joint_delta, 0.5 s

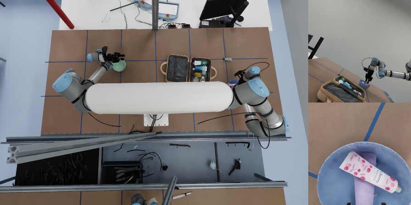R joints 78 -119 102 -74 133 -17, 239 -842 96, -17 -7 -98, 43 -90 -1, 46. L joints -56 -121 -52 -249 -125 -77, 499 298 296, -1 -100 0, -87 1 50, 57. Camera -175 29 1620, 18 0 -98, -3 -100 0

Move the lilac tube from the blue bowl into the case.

R494502493507504519501
